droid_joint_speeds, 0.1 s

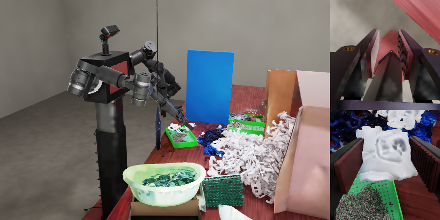R joints -16 62 20 -112 30 84 84, 505 -47 134, 68 27 -68, 37 -93 0, 51. L joints 36 94 -46 -116 -59 138 -153, 235 216 80, 0 18 -98, 67 -73 -13, 23. Camera 935 -1676 848, -32 88 -34, 94 34 0

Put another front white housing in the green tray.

[-0.03, 0.24, -0.17, -0.26, -0.17, -0.07, 0.00, 0.89, 0.00, 0.00, 0.00, 0.00, 0.00, 0.00, 0.00, 0.72]
